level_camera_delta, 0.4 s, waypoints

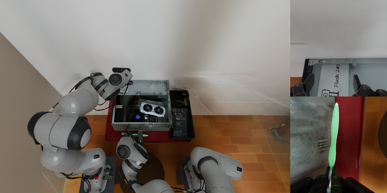R -104 1119 296, 0 88 47, 0 47 -88, 7. L -158 1010 664, 1 86 51, 100 2 -4, 77. Camera 1222, 0 88 48, 100 0 0

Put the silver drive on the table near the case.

R500500500501499500493 L505507505499500498501
